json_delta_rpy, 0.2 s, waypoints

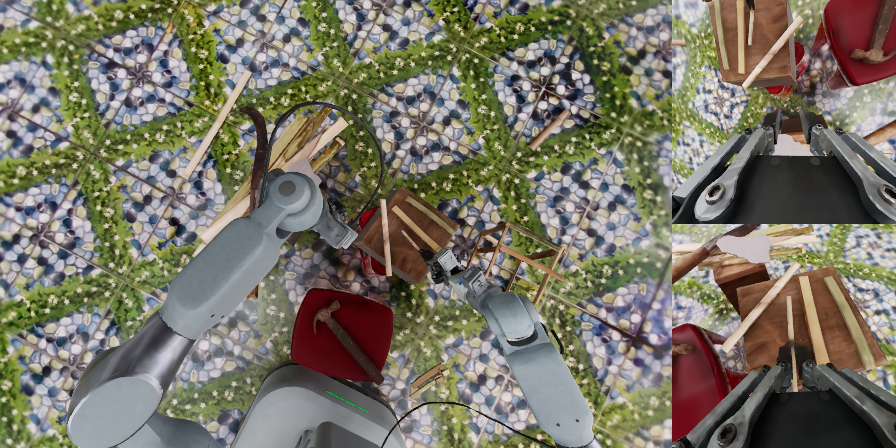R 599 39 424, 22 55 -81, 92 -38 -1, 6. L 557 287 540, 6 -28 -96, -96 23 -12, 28. Camera 509 282 1317, 6 2 -100, 44 -90 1

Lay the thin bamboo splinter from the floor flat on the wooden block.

{"right": {"position": {"x": 2.3, "y": 10.2, "z": -12.8}, "rotation": {"roll": -1.8, "pitch": -0.2, "yaw": 1.1}, "grip": 0.00}, "left": {"position": {"x": 0.0, "y": 0.1, "z": -0.1}, "rotation": {"roll": 0.1, "pitch": 0.0, "yaw": 0.0}, "grip": 0.28}}
